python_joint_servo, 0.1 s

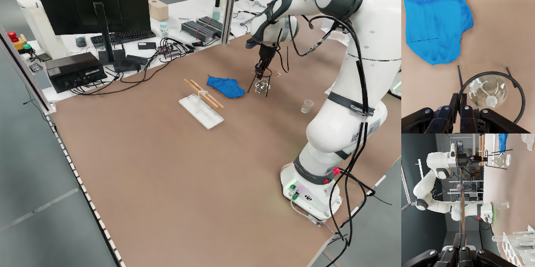R joints 2 19 -14 -133 68 74 -67, 384 -338 240, -26 97 0, 0 0 -100, 3. L joints -9 15 -21 -125 9 138 -47, 479 248 123, -1 1 -100, 19 -98 -1, 7. Camera -54 1136 774, 47 -45 -76, -63 -77 7
right.servo_j([0.032, 0.333, -0.241, -2.325, 1.192, 1.290, -1.165])
right.gripper.move(0.003)
left.servo_j([-0.161, 0.264, -0.374, -2.182, 0.156, 2.410, -0.822])
left.gripper.move(0.007)

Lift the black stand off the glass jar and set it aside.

right.servo_j([0.032, 0.332, -0.241, -2.327, 1.194, 1.291, -1.166])
right.gripper.move(0.000)
left.servo_j([-0.161, 0.261, -0.375, -2.179, 0.153, 2.403, -0.821])
left.gripper.move(0.000)
